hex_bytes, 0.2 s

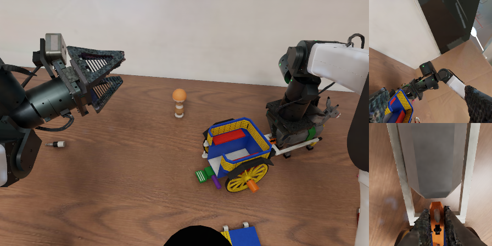R 264 483 427, -1 100 0, 38 1 -93, 12. L -119 253 377, 79 -10 61, 23 -87 -44, 77. Camera 567, 2 71 70, 100 -3 0

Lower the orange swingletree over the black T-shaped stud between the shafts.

80180081E800800800FFF800800800800800800281
